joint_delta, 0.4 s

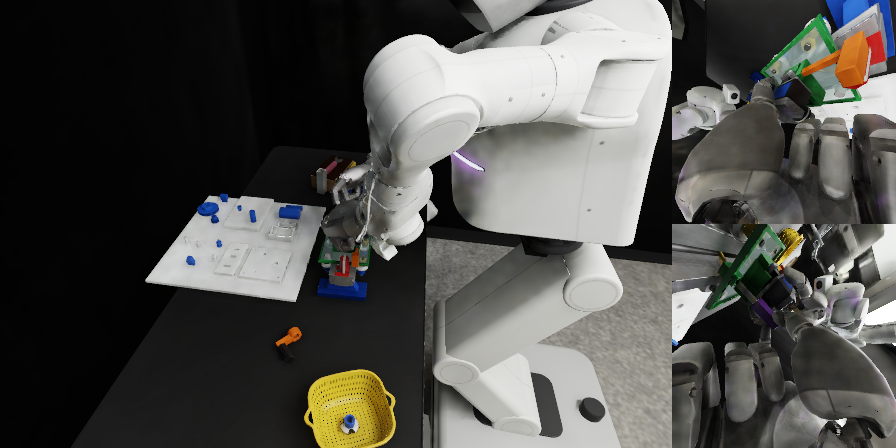R joints 69 -42 -21 93 -65 -43 15, 371 44 157, 0 92 -39, -100 -4 -9, 13, tips -41 -85 194, -41 -104 195, -24 -78 97, -5 -82 91, 16 -87 80. L joints 105 -35 -60 112 -67 -46 -27, 360 103 125, 3 -37 -93, 100 8 0, 73, tips -55 54 200, -54 140 200, -25 77 99, -5 79 94, 14 83 85. Camera 247 833 733, 15 -78 -61, -98 -19 0

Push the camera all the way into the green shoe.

R506492496517496499478487t500500500i500500500 L500500500500500500500503t500500500i500500500l500500500
